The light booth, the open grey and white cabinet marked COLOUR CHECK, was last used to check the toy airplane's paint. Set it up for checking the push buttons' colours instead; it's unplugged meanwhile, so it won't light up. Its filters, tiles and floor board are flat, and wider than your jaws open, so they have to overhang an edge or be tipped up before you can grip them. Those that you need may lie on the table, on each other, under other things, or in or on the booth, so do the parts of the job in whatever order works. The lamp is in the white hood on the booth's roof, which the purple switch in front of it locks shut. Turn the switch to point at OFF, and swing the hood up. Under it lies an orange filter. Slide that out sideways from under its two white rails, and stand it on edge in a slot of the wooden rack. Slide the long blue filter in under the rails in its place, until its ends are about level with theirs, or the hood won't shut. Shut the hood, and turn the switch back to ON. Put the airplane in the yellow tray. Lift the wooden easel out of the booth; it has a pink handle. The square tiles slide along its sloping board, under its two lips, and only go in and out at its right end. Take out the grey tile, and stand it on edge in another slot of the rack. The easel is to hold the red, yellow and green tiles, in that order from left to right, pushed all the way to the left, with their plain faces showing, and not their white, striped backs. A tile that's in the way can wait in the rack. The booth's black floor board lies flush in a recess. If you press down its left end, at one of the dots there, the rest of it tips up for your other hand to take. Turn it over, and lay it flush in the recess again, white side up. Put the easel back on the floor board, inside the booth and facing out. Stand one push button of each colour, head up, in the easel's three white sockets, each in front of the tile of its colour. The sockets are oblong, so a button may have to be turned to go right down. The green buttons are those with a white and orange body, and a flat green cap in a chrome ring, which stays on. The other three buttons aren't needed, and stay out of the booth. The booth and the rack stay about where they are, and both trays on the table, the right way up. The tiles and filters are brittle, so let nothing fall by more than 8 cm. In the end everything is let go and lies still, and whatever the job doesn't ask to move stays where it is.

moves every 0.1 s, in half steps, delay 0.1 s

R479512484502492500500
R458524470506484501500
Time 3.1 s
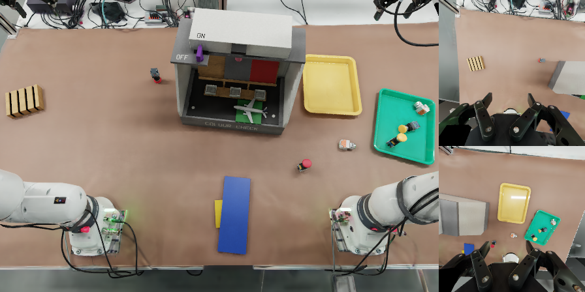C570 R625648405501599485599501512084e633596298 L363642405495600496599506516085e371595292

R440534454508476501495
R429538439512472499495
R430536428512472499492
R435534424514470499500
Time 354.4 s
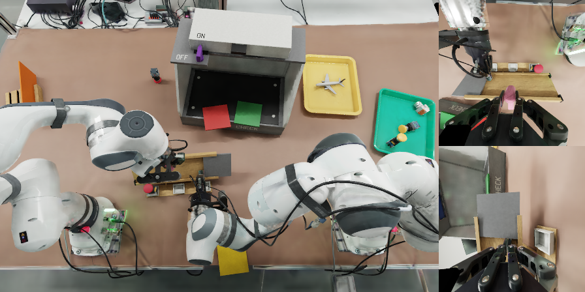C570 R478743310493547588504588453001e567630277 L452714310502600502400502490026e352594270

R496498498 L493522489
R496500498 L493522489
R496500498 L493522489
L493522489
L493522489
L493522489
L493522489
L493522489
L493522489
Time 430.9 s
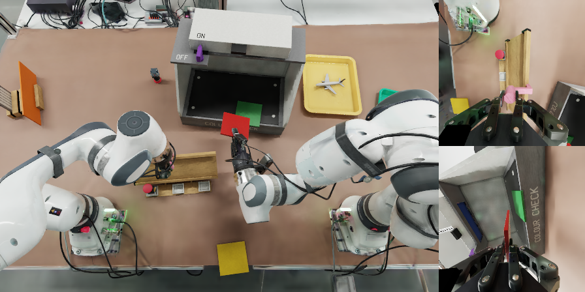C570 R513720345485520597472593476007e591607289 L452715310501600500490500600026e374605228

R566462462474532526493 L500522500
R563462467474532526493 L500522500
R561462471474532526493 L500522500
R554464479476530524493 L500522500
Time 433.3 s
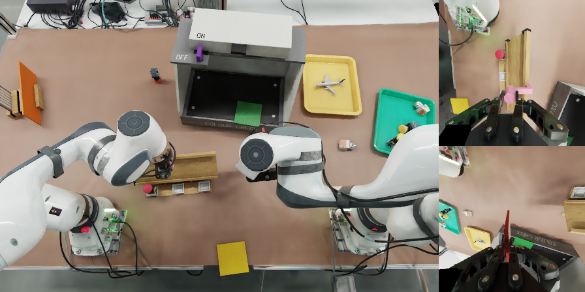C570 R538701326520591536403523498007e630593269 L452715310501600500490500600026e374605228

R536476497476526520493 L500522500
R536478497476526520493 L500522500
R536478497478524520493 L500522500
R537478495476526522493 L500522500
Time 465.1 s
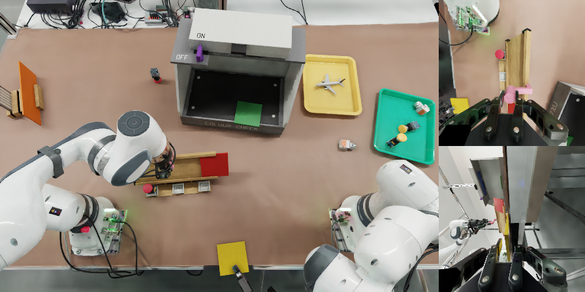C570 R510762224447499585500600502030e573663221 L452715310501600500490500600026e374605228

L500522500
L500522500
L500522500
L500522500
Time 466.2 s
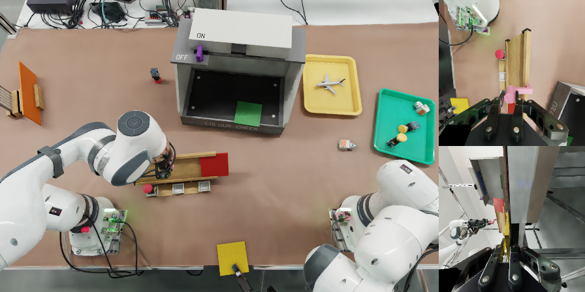C570 R510762224447499585500600501007e573663222 L452715310501600500490500600026e374605228

R500500500500500500493 L500522500
R500500500500500500493 L500520500
R500500500500500500493 L500520500
L500522500
L500520500
L500520500
L500522500
L500520500
L500520500
L500522500
L500522500
L500522500
L500522500
L500522500
L500520500
L500522500
L500520500
L500520500
L500522500
L500522500
R503478494 L500522500
R507458491 L500520500
R512430483 L500522500
R518408480 L500522500
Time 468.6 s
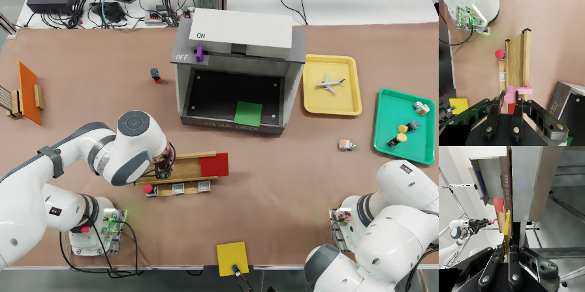C570 R510760223446499584499600501007e574660222 L452715310501600500490500600026e374605228

R519394488500506496493 L500520500
R520388500501512494493 L500520500
R516394527497522490493 L500520500
R510402549495532488493 L500522500
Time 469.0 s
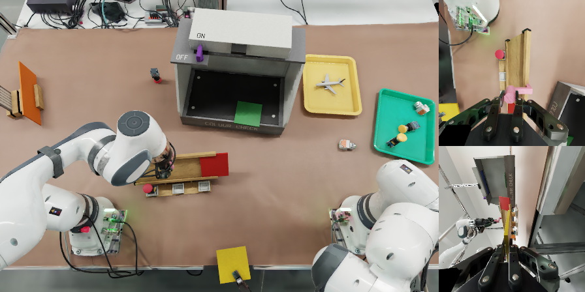C570 R510745220447500585498600499007e575650224 L452715310501600500490500600026e374605228

R510414567491540485493 L500520500
R513422577489544483493 L500520500
R525432581488548481493 L500520500
R535438579486550479493 L500522500
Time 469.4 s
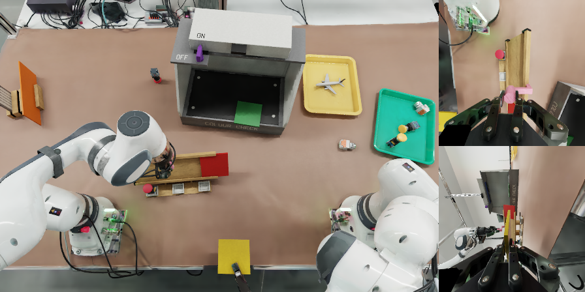C570 R510732232467509594502600491007e574639233 L452715310501600500490500600026e374605228

R547444577484552476493 L500520500
R554448571482552476493 L500520500
R561454564482552476493 L500522500
R565460558482552476493 L500522500
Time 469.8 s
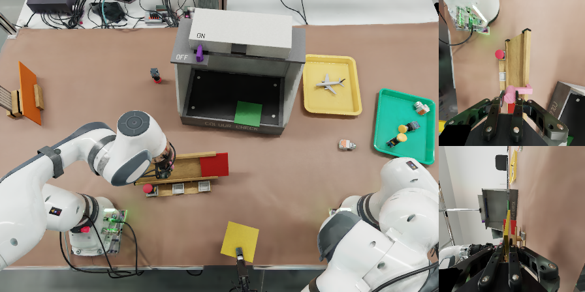C570 R516726244494520598507598481007e573632242 L452715310501600500490500600026e374605228

R568466550480552478493 L500520500
R571470542480552478493 L500520500
R569472534478554478493 L500520500
R568472528478554478493 L500520500
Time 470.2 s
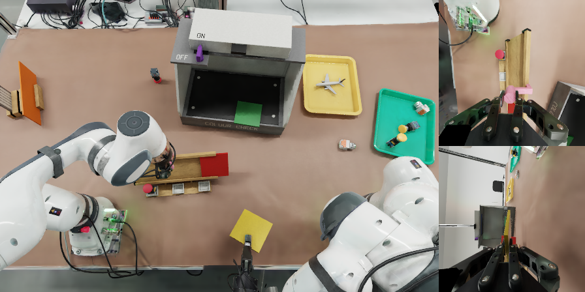C570 R525722253521528594507595470007e573627250 L452715310501600500490500600026e374605228

R567474518476554480493 L500520500
R563476510474552482493 L500520500
R558478501474554482493 L500520500
R557480495473554484493 L500520500
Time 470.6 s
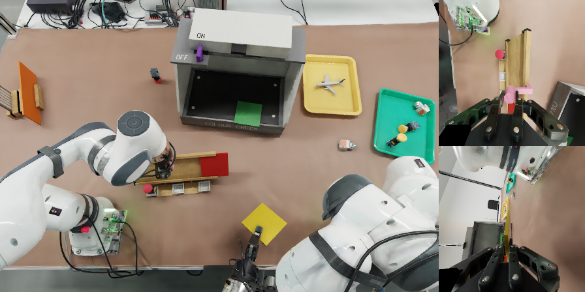C570 R533721258543535583504592460007e573624256 L452715310501600500490500600026e374605228

R551482489473554486493 L500520500
R548482484473554488493 L500520500
R544482478475556492493 L500520500
R540484475474556494493 L500520500
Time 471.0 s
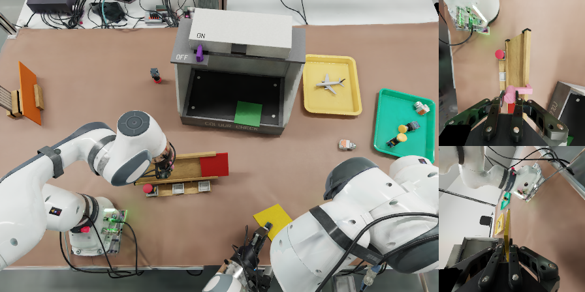C570 R542719259567540562495586449007e574621265 L452715310501600500490500600026e374605228

R535486473474556496493 L500520500
R531488471474556498493 L500520500
R527490468474556498493 L500520500
R527490468476556500493 L500520500
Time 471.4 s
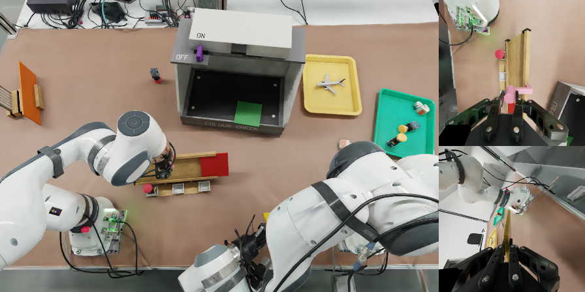C570 R547718258581545537482580443007e575619272 L452715310501600500490500600026e374605228

R523488468476556502493 L500520500
R519488468476556502493e528474549 L500520500
R515486467478556504493e532472547 L500520500
R511486465478556504493 L500520500
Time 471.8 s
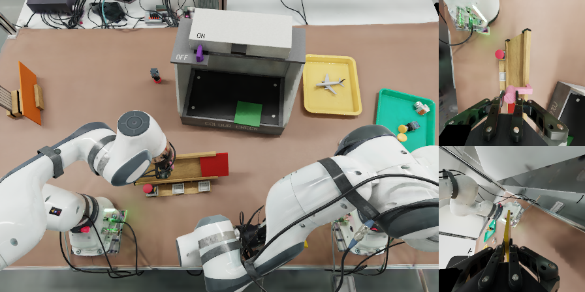C570 R550718256588548509465575444007e579616279 L452715310501600500490500600026e374605228

R507486463477558506493 L500520500
R503484462477556508493 L500520500
R497484466479556508493 L500520500
R493482467479556510493 L500520500
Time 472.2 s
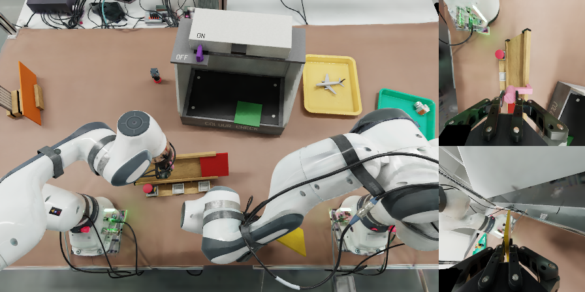C570 R551718254585549481448569449007e584612284 L452715310501600500490500600026e374605228

R487482471481558510493 L500520500
R482482472481558512493 L500520500
R478482478483558513493 L500520500
R476482480483556515493 L500520500
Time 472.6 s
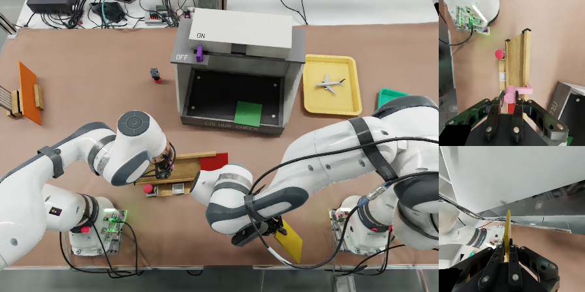C570 R550718252575550457434564461007e590608287 L452715310501600500490500600026e374605228

R471480483483556515493 L500520500
R469480487482556517493 L500520500
R464480493482556518493 L500520500
R462482499484554521493 L500520500
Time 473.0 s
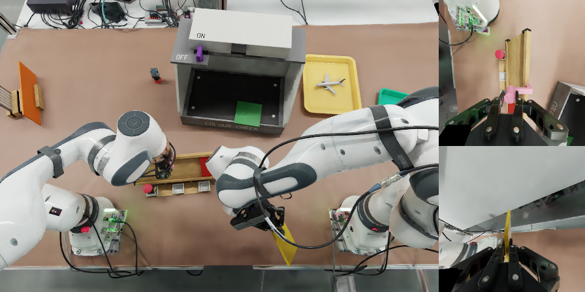C570 R548718252557551436423560479007e597603289 L452715310501600500490500600026e374605228

R459482504484554521493 L500520500
R457480508486554521493 L500520500
R455480514486556521493 L500520500
R452480518488556523493 L500520500
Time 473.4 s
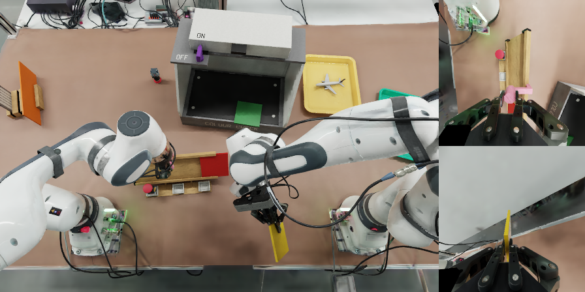C570 R544719255531550419416555502007e605600288 L452715310501600500490500600026e374605228

R452480526488556523493 L500520500
R451482532490556523493 L500520500
R450482538492556523493 L500520500
R450482544492556523493 L500520500
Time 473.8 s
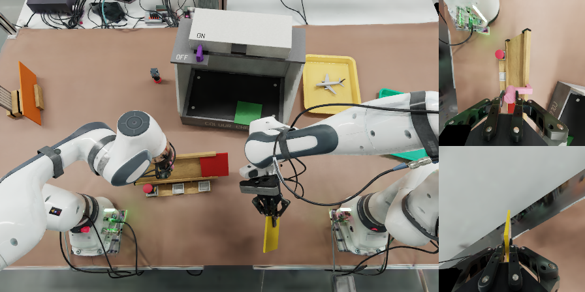C570 R541720260507549413416550521007e610598288 L452715310501600500490500600026e374605228

R451482550492556521493 L500520500
R453484558494556522493 L500520500
R454486566494556522493 L500520500
R456486570496556522493 L500520500
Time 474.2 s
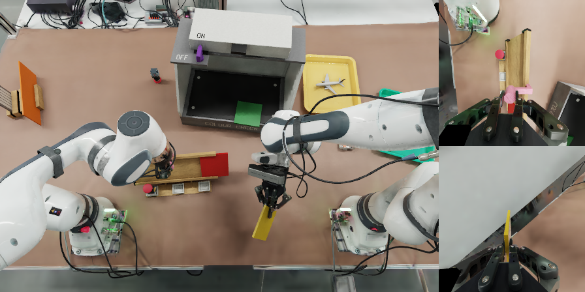C570 R538722269476546414425547546007e615596287 L452715310501600500490500600026e374605228

R457488578496556520493 L500520500
R458490583496556520493 L500520500
R462494591496556518493 L500520500
R465496597496556518493 L500520500
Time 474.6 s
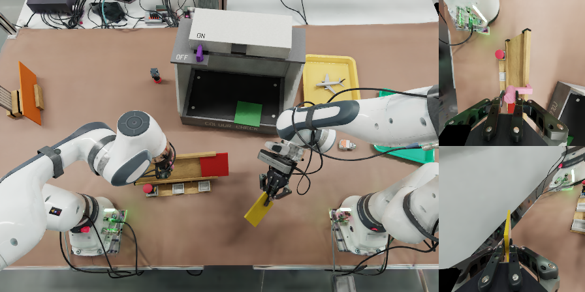C570 R536725279454543423437545563007e618595288 L452715310501600500490500600026e374605228

R469500602497556516493 L500520500
R471504604497554516493 L500520500
R475510604497552514493 L500520500
R474518606497550512493 L500520500
